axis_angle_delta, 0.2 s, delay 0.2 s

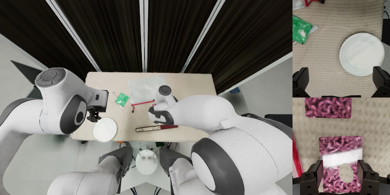R 442 -84 20, 1 0 -100, -100 -6 -1, 46. L 333 257 307, 0 1 -100, -100 -1 0, 85. Camera 197 10 866, 36 1 -93, 3 -100 0

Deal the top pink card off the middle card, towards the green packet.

right position: -0.2 0.0 -0.4; rotation: -0.07 1.00 0.01 0.6; gripper: 6.9
left gripper: 8.5
